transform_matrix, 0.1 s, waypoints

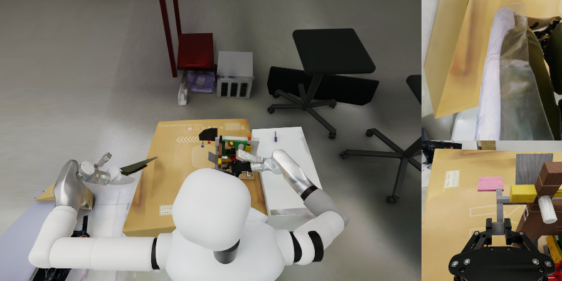R 430 -46 125, 10 91 -40, 99 -11 0, 17. L 384 417 113, 19 -48 -86, 19 -84 51, 70. Camera -160 33 1250, 56 -1 -83, -4 -100 -1
right matrix: 0.045 0.994 0.099 0.430 0.397 -0.108 0.911 -0.046 0.917 -0.002 -0.400 0.125; gripper: 0.017
left matrix: 0.962 0.195 0.192 0.384 0.265 -0.837 -0.478 0.417 0.067 0.511 -0.857 0.113; gripper: 0.070

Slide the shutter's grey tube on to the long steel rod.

right matrix: 0.049 0.994 0.097 0.431 0.400 -0.109 0.910 -0.046 0.915 -0.006 -0.403 0.125; gripper: 0.000
left matrix: 0.962 0.196 0.192 0.384 0.266 -0.837 -0.478 0.418 0.067 0.511 -0.857 0.113
